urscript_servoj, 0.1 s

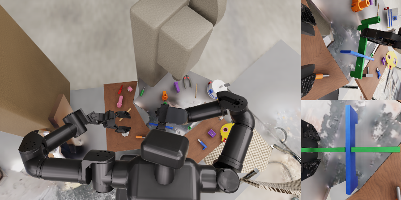R joints 87 -155 -63 -124 25 24 72, 353 -12 76, 25 -3 -97, 14 99 0, 8. L joints -36 88 -75 -116 39 -10 -38, 284 186 84, 7 -81 -58, -100 -9 0, 54. Camera 20 58 1302, 32 1 -95, 6 -100 1
servoj([1.5128, -2.7001, -1.1010, -2.1608, 0.4328, 0.4256, 1.2543]) # right
rq_move(230) # right
servoj([-0.6341, 1.5293, -1.3022, -2.0309, 0.6869, -0.1742, -0.6615]) # left
rq_move(86) # left

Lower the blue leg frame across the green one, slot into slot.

servoj([1.5182, -2.7163, -1.0696, -2.1548, 0.4469, 0.4369, 1.2223]) # right
rq_move(255) # right
servoj([-0.6401, 1.5251, -1.2982, -2.0273, 0.6938, -0.1695, -0.6766]) # left
rq_move(85) # left
